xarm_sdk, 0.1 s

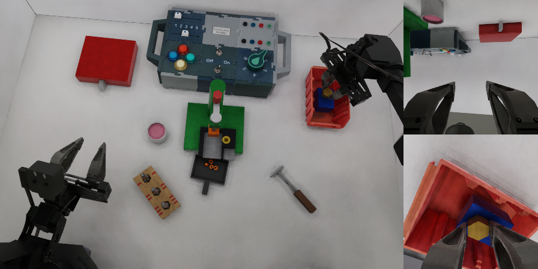R 523 -309 64, -3 0 -100, -86 -51 3, 24. L 288 253 184, 94 -15 -31, 16 99 0, 45. Camera 154 16 774, 29 1 -96, 9 -100 1
right.set_servo_cartesian([522.8, -309.0, 64.3, 178.5, 1.1, -59.3])
right.set_gripper_position(288)
left.set_servo_cartesian([287.5, 252.8, 184.0, 179.4, 71.8, 170.6])
left.set_gripper_position(554)

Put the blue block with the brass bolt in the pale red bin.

right.set_servo_cartesian([529.8, -313.9, 65.7, 179.9, 0.2, -59.4])
right.set_gripper_position(0)
left.set_servo_cartesian([287.7, 252.9, 184.0, 179.7, 71.9, 170.8])
left.set_gripper_position(566)
